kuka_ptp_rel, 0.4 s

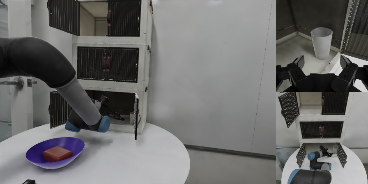R joints -187 -10 56 -193 -131 24, 895 -135 91, 55 -72 -41, -80 -60 -1, 77. Camera 45 -376 351, 98 16 -11, 17 -98 5

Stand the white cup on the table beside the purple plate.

PTP_REL {A1 -0.07, A2 2.44, A3 -7.66, A4 9.77, A5 -3.34, A6 4.99}
GRIP(76.8)
